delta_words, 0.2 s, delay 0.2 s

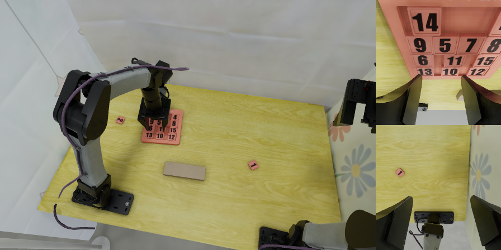R 416 479 273, 8 89 45, 98 2 -22, 87. L -122 742 412, 2 100 -6, 100 -2 -7, 57. Camera 781, 0 87 49, 100 0 0

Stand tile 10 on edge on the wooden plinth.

R right 0 L right 15 up 25 near 11 tipnear 11 cw 2 tipleft 3 close 19
